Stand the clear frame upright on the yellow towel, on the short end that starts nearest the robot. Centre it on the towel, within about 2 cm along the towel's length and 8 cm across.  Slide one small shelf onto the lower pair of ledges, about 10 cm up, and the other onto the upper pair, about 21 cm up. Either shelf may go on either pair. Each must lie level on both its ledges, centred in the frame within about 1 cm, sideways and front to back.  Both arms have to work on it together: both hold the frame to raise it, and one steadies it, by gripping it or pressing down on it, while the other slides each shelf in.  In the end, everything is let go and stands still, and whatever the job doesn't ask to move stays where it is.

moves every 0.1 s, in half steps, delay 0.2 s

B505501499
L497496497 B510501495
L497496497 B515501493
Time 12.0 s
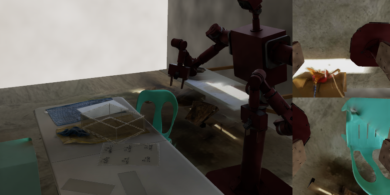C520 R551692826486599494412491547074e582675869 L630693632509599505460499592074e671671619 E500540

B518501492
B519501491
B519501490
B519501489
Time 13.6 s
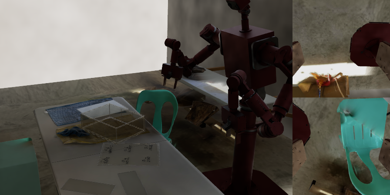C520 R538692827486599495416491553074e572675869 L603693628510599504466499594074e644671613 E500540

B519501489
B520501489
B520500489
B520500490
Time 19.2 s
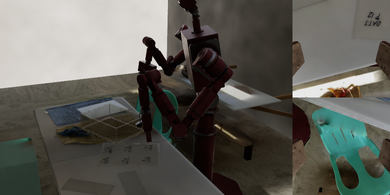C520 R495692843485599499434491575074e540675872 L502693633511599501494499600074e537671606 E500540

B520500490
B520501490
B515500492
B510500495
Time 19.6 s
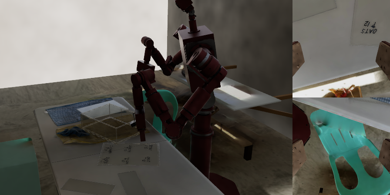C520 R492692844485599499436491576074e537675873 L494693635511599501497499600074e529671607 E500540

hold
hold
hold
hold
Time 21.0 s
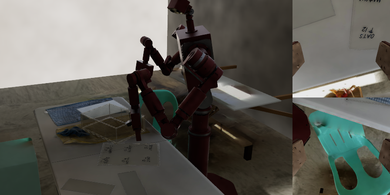C520 R490692845485599499438491578074e535676871 L491693635511599501497499600074e525671608 E522560

R409502463478554502500e456506439
R392506452475564498500e443504421
R383510442474572496500e437498406
R385518432476576490500e435488394
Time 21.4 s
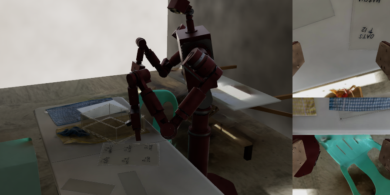C520 R473693838482598491473504596074e527676860 L491693636511599501498499600074e525671608 E522560

R396526422481572484500e436478386
R408530412487566480500e440470381
R427532402496560479500e448462382
R446530397502552479500e459456387
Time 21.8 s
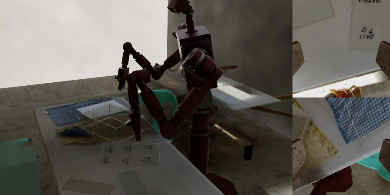C520 R449699820488598487535516592074e514671835 L491693636511599501498499600074e525671608 E522560

R465526400507540481500e469454395
R478520409512530486500e478456409
R490514423513522490500e487462426
R497508443511514494500e494470446
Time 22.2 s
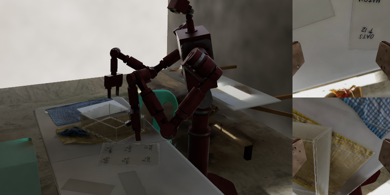C520 R442705803497600495561506579074e508664817 L491693636511599501498499600074e525671608 E522560

R499504465508508497500e496482468
R499500487e498492488
hold
hold
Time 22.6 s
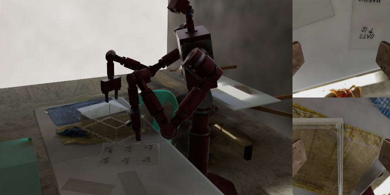C520 R441706794500600500566500575074e506659808 L491693636511599501497499600074e525671608 E522560

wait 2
L497502507501502498500e497498503
L486506529503510497500e485496511
L474512559507520494500e471492525
L463516586509526493500e457486537
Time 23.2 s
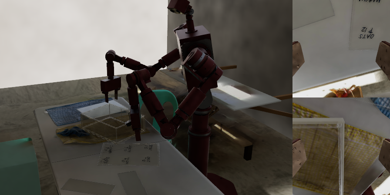C520 R441706794500600500566500575074e506659808 L490693638512599502500498600074e523670609 E522560

L457520608512532492500e446480547
L456522625513538490500e438472557
L458522632511538489500e433462564
L455524637508538490500e431454574
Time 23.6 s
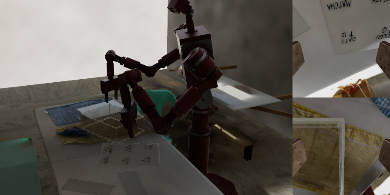C520 R441706794500600500566500575074e506659808 L482698660520598506523489597074e513665619 E522560

L455524633507536494500e434446579
L454524624503532499500e439440581
L451524610499528502500e447436584
L444522596498524506500e454432583
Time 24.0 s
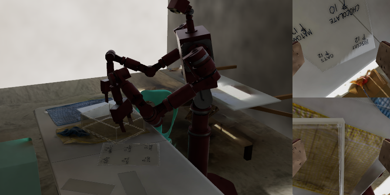C520 R441706794500600500566500575074e506659808 L472704687526596505547483586074e500655634 E522560

L435516580497518512500e463432580
L430510562496514516500e473434573
L427502548495512517500e479438567
L427496535495510517500e487446559
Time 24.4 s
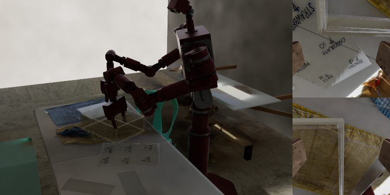C520 R441706794500600500566500575074e506659808 L459708704520598499561489579074e492642650 E522560

L435492523495506517500e493456549
L450490517497504514500e495470533
L470492510499502508500e499482519
L488496504e499494504
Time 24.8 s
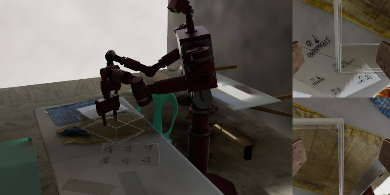C520 R441706794500600500566500575074e506659808 L446707710508600495566499575074e489633661 E522560

hold
hold
hold
hold
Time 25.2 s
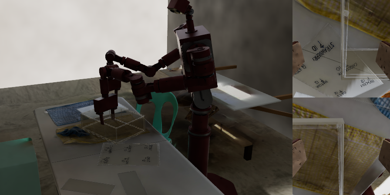C520 R441706795500600500566500575074e506659808 L444707710506600495566500575074e489631662 E522560

R502504501500500500480 L507504499500500500480
R504510500500498500480 L512508498500500500480
R503518499500498500493 L508516497500500500493
R501522498 L503520497
R500520500 L503520499
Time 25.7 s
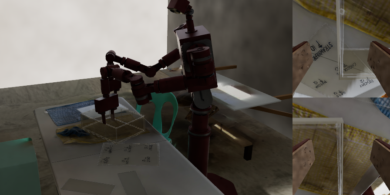C520 R442707794500600500566500575055e507660808 L446708711506600496566499575055e489632661 E522560

R502510501 L502512501
R502510501500500500490 L500510500500498500490
R500514500500500500490 L500514500500498500490
R500516500e499506513 L501516498e498496499
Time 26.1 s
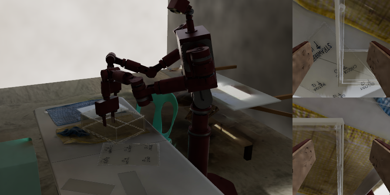C520 R442710794500600500566500575048e508661809 L446711710506600496566499575048e490634661 E522560

R500514500e498506514 L500514500e498494499
R499512502 L501514498
R500506500 L500506500
R500508500500500500490 L500506500500500500490
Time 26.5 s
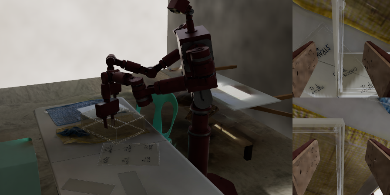C520 R442713794500600500566500575045e508662810 L446714710506600495565499576045e490634662 E522560

R500510500500500500490 L500508500500500500490
R500508500 L500508500
R500508500 L500508500
R500508500 L500508500
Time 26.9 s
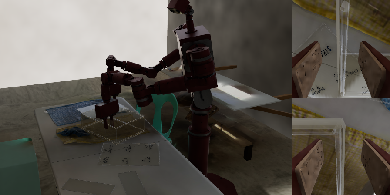C520 R442715794500600500566500575036e508663810 L446715710506600496565499576036e490634662 E522560

R503506499 L500506500
R500506500 L500506500e496492499
R500506500 L500506500e496490499
R500504500 L500504500
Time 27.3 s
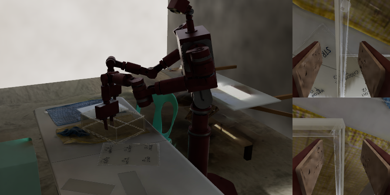C520 R442716794500600500566500575036e509663810 L447718710506600495566499575036e490634662 E522560

hold
R500504500 L501504498
R500504500 L500504500
R500504500 L498504499
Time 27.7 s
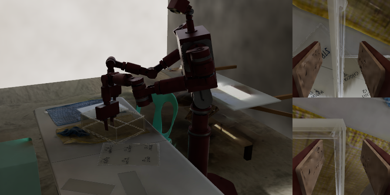C520 R442717794500600500566500575036e509663810 L446718710506600495566499575036e490634663 E522560

R500506500 L500506500
R500506500e498504510 L500506500
R500504500e497504512 L500504500
R499504502 L500504500
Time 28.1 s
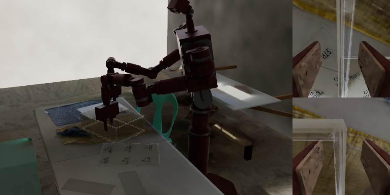C520 R442718794500600500566500575036e509664811 L446719710506600495565500576036e490634663 E522560

R500504500 L500506500
hold
R500502500500500500464 L500500500500500500464e496490499
R500502500500500500464 L500500500500500500464e494490498
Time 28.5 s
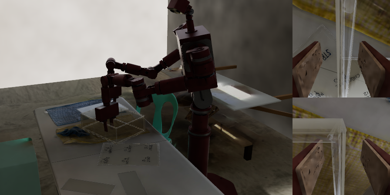C520 R442719794500600500566500575036e509664812 L446719710506600495565500576036e491634663 E522560

R500500500500500500489 L500500500500500500490
hold
hold
hold
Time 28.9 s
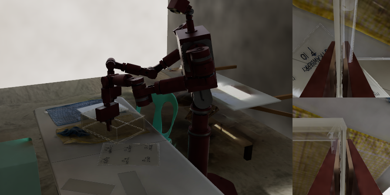C520 R442719794500600500565500576002e509664812 L446720710506600495565500576003e490634663 E522560

hold
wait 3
R500488500 L498490499501500503498
R500476500501500503498 L498482499
R500480500 L498484499
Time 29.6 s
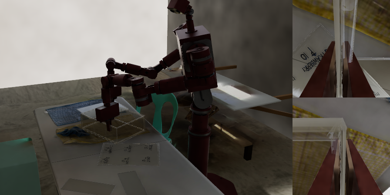C520 R442719794500600500565500576002e509664812 L447720710506600495565500576003e490633662 E522560

R500480500503500503498 L498488499503500503498
R498474499505498504498 L500486500504500506498
R498470499504498506498 L498486499504500506498
R500478500 L498490499
